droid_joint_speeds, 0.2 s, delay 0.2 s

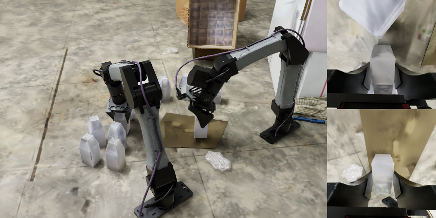R joints 63 95 72 -45 5 14, 166 0 98, 26 29 -92, 74 -68 0, 48. L joints -8 113 90 -53 12 36, 397 235 69, 20 -25 -95, -72 -70 3, 49. Camera -499 677 836, 65 -48 -59, -59 -81 0

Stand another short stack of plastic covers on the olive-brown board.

[0.00, 0.02, -0.08, 0.11, 0.00, 0.00, 0.94, 0.01, 0.00, 0.01, -0.02, 0.00, 0.01, 0.93]
